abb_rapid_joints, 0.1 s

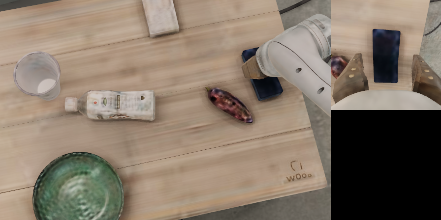R joints -34 57 51 70 -46 54 16, 584 -338 67, 24 1 -97, 7 -100 0, 92. Camera 243 -11 1242, 24 -6 -97, -25 -97 0
MoveAbsJ [-33.6,57.3,51.2,70.0,-45.8,54.3,16.3], vmax, fine, tool0;
g_MoveTo 92.3;

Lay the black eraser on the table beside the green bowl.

MoveAbsJ [-33.2,57.7,50.9,69.8,-46.0,54.4,17.3], vmax, fine, tool0;
g_MoveTo 91.9;
